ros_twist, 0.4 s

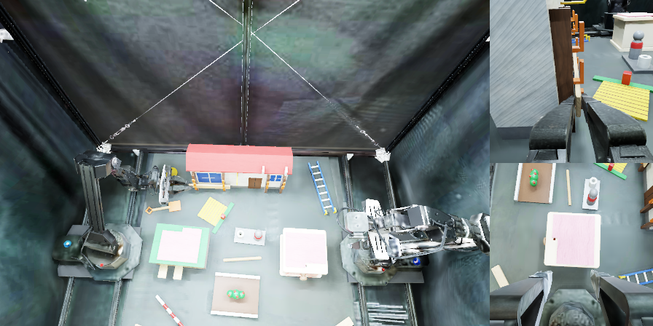R -5 -301 342, 0 45 -89, 100 1 1, 37. L 248 202 64, -2 -100 0, -100 2 -2, 5. Camera -216 4 1238, 43 -1 -90, 2 -100 2

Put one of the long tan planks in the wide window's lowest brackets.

right_twist: {linear: {x: 0.000, y: 0.000, z: 0.000}, angular: {x: 0.00, y: 0.00, z: 0.00}}
right_gripper: {position: 0.038}
left_twist: {linear: {x: 0.001, y: 0.001, z: 0.000}, angular: {x: 0.00, y: 0.00, z: 0.00}}
left_gripper: {position: 0.000}
